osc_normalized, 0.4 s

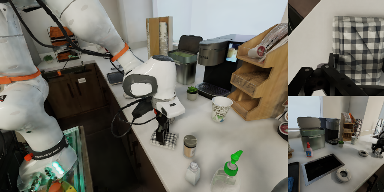R 434 -174 24, -1 0 -100, 74 67 -1, 66. Camera 202 -547 484, 34 80 -49, 90 -43 -9

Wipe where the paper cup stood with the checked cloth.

[-0.001, 0.002, 0.002, 0.000, 0.000, 0.000, 0.41]
